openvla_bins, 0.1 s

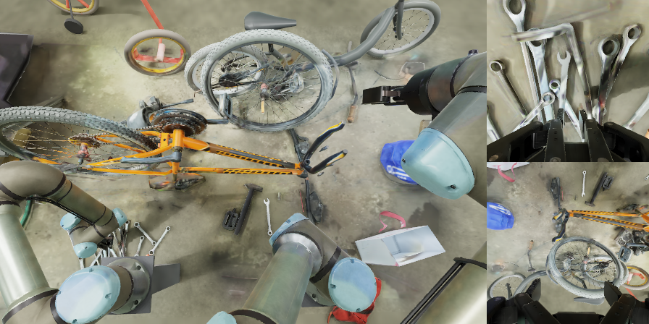R 302 -133 565, -5 -14 99, -100 1 -4, 87. L -683 428 1341, 10 60 79, 97 -22 5, 24. Camera 1471, 1 -33 -94

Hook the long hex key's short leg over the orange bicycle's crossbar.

128 128 128 128 128 128 255 131 126 128 122 121 121 68
